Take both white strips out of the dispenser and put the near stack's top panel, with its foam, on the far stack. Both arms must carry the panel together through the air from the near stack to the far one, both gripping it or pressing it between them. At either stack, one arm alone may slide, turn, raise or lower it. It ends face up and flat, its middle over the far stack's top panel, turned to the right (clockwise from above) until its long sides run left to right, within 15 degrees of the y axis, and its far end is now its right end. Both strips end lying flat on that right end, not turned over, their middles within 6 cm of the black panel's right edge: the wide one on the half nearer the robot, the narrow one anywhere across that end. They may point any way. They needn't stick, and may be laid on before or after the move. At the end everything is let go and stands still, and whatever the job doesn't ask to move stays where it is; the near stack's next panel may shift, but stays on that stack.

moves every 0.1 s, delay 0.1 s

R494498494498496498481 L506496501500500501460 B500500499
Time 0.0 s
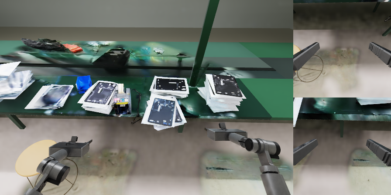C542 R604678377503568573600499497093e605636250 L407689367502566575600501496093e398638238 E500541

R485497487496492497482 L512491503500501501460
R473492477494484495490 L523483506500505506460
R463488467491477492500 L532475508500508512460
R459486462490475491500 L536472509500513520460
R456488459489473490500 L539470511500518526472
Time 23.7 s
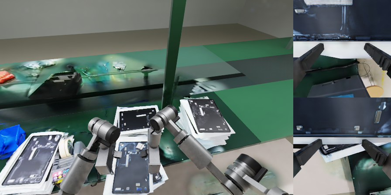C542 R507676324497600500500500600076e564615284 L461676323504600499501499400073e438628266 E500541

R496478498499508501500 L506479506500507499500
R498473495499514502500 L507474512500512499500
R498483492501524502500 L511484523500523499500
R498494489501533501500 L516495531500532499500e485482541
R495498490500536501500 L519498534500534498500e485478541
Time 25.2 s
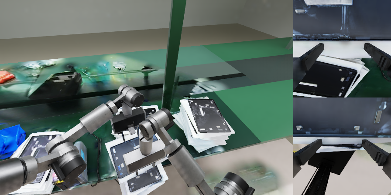C542 R500667314498600503591500541076e551616272 L481666355501600497409500459073e439596302 E500541

R498499504 L503501495
R498499504 L503501496
R499499504 L503501496
R499500504 L503500495
R499500504 L503500495
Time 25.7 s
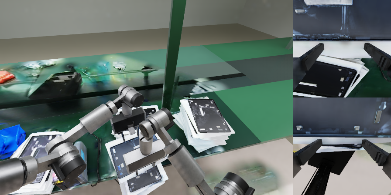C542 R500667314498600503591500541076e551616272 L481667355501600497409500459073e439596302 E500541

R499499503 L503501495
R498499504 L503501496
R498499504 L503501495
R499499504 L503501495
R499499504 L503501496
R498499504 L504501496 B505501499
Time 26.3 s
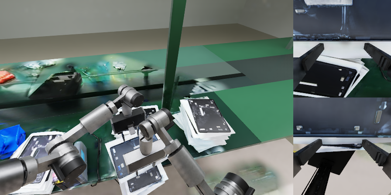C542 R500667314498600503591500541076e551616272 L481666355501600497409500459073e439597302 E500541

R498499503 L503501496 B510503498
R499500503 L503501495 B515504497
R499500504 L503501495 B517505496
R499499504 L503501496 B518506495
R498499504 L503501495 B517506495
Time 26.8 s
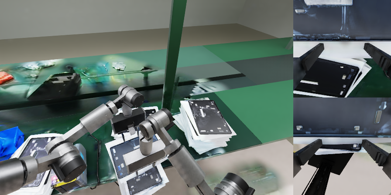C542 R500667314498600503591500540076e551616271 L481667355501600497409500459073e439596302 E500541

R498499504 L503500495 B517506495
R499499504 L503500496 B517507495
R499499504 L503501496 B517507495
R498499504 L503501496 B517507496
R498500504 L503501495 B517507496
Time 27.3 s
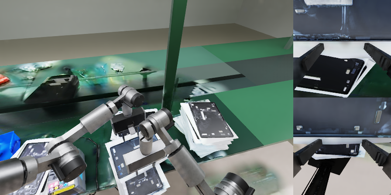C542 R500667314498600503591500541076e551616272 L481666355501600497409500459073e439596302 E500541

R499499504 L503501495 B517506496
R499499504 L503501495 B517506495
R498499503 L503501495 B517506495
R499500503 L503501496 B517506495
R499499504 L503501496 B517507495
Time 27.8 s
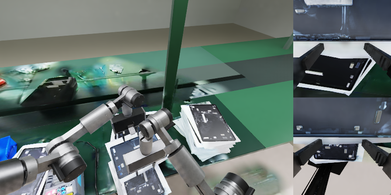C542 R500667314498600503591500541076e551616272 L481667355501600497409500459073e439597302 E500541

R498499504 L503501495 B517507496
R499500504 L503500495 B517507496
R499499504 L503501496 B517507495
R498499504 L503501496 B517506495
R498499504 L503500495 B517506495
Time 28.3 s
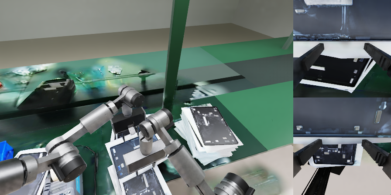C542 R500667314498600503591500541076e551616272 L481667355501600497409500459073e439596302 E500541

R498499503 L503500495 B517506495
R499499504 L503501496 B517507496
R499500504 L503501496 B517507496
R499500504 L503501495 B517507495
R499499504 L503501495 B517506495
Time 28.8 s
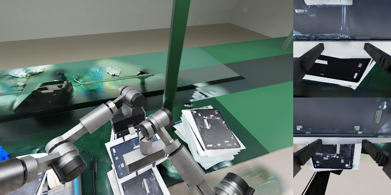C542 R500667314498600503591500541076e551616272 L481666355501600497409500459073e439596302 E500541

R498499503 L503501495 B517506496
R498499503 L503501495 B517506496
R499499504 L503501496 B517507495
R499499504 L503501496 B517507495
R498500504 L503501495 B517507495
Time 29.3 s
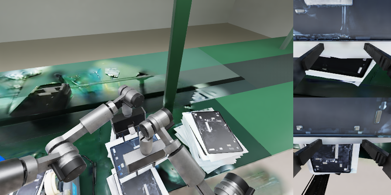C542 R500667314498600503591500541076e551616272 L481666355501600497409500459073e439596302 E500541

R498500504 L503501495 B517506495
R499499504 L503501495 B517506495
R499499504 L503501496 B517506496
R498499504 L503501496 B517506496
R498499504 L503500495 B517506495
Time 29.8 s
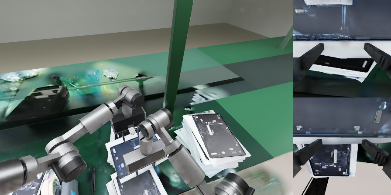C542 R500667314498600503591500541076e551616271 L481667355501600497409500459073e439596302 E500541

R499499503 L503500495 B517506495
R499499504 L503501496 B517506495
R498499504 L503501495 B517506495
R498500504 L503501495 B517506496
R499500504 L503501496 B518506496
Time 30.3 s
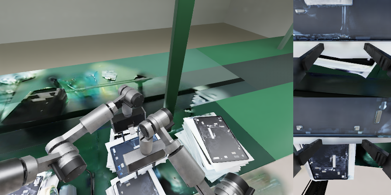C542 R500667314498600503591500540076e551616272 L481666355501600497409500459073e439596302 E500541

R499499504 L503501495 B518506496
R498499503 L503501495 B518506495
R499499503 L503501495 B517506495
R499499504 L503501495 B517506495
R498499504 L503501496 B517506495
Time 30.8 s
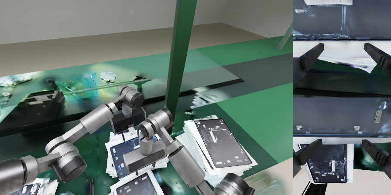C542 R500667314498600503591500540076e551616271 L481666355501600497409500459073e439597302 E500541

R498500504 L503501496 B517506495
R499499504 L503501495 B517506496
R499499504 L503501495 B513504497
R499500504 L503501496 B508503498
R498499504 L503501496
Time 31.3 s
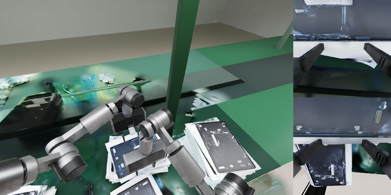C542 R500667314498600503591500540076e551616271 L481666355501600497409500459073e439597301 E500541

R498499504 L503500495
R499499504 L503500495
R499499504 L503501495
R499499503 L503501495
R498499503 L503501495
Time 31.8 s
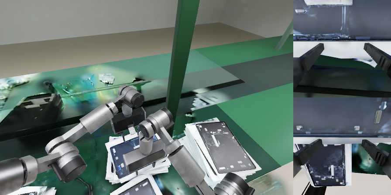C542 R500666314498600503591500540076e551616271 L481666355501600497409500459073e439597302 E500541

R498503504 L503505495
R499507504 L503508496
R499508504 L503510496
R498508504 L503510495
R498507504 L503508495
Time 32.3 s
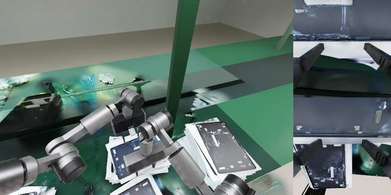C542 R500670314498600503592500540076e551617271 L481670355501600497409500459073e439597301 E500541

R499505504 L503506495
R499502504 L503503496
R499500504 L503502496
R499499504 L503501495
R498500503 L503501495
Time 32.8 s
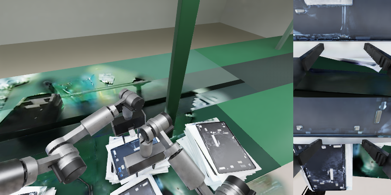C542 R500671314498600503591500540076e552617270 L481671355501600497409500459073e439597301 E500541

R498500504 L503501496
R499499504 L503501496
R499499504 L503501495
R499499504 L503501495
R499499503 L503501495
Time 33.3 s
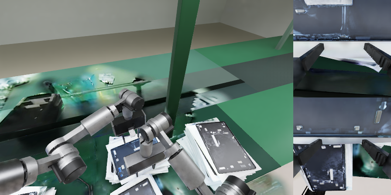C542 R500671314498600503591500540076e552618270 L481671355501600497409500459073e439597301 E500541

R500500501 L502500498
R501502498 L500500502
R504500493 L497498507
R507498489 L495496510
R510482495 L491478506
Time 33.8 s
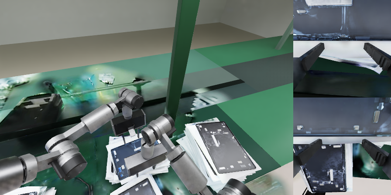C542 R501671313497600506592501540076e553619269 L481672356502600494409500459073e439595303 E500541

R512466502 L488462499
R514460508 L485461494
R516462508 L484463493
R513472506 L487474494
R508483504 L492483497
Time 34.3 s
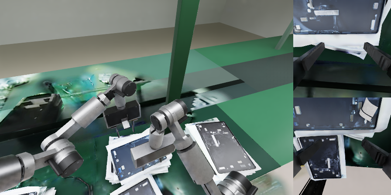C542 R508654315497600507592500539076e553616274 L475653354503600494408500460073e435596304 E500541

R504492502 L496492498
R501498501e503498506 L499498499
Re503499504
hold
hold
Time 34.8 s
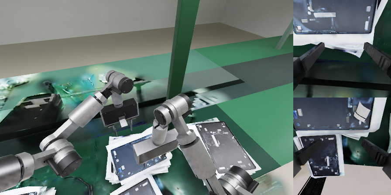C542 R509651316497600506592501539076e554615277 L473650353503600493409500460073e434596304 E500541

hold
hold
hold
hold
hold
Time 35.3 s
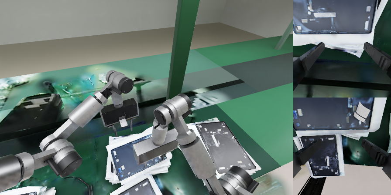C542 R509651316497600506592501539076e554615277 L473650353503600493409500460073e434596304 E500541

hold
hold
hold
hold
hold
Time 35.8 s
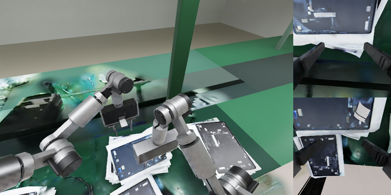C542 R509651316497600506592501539076e554615277 L473650353503600493409500460073e434596304 E500541

hold
hold
hold
hold
hold
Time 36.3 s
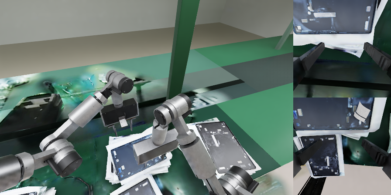C542 R509651316497600506592501539076e554615277 L473650353503600493409500460073e434596304 E500541

done
